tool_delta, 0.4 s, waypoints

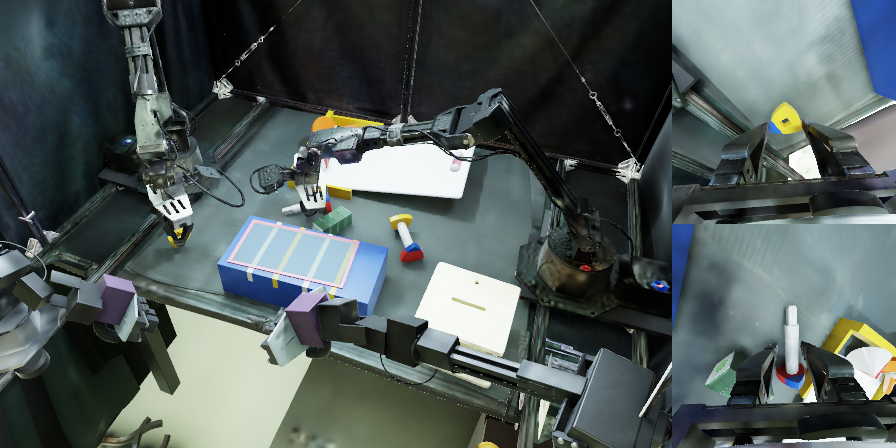R -71 780 891, -16 96 23, -20 -26 94, 35. L -347 753 766, 0 100 -1, 58 -1 -82, 48. Camera 800, 0 68 73, 100 0 0

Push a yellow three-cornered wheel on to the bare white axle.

R495503502500499501499 L500500500500500500456
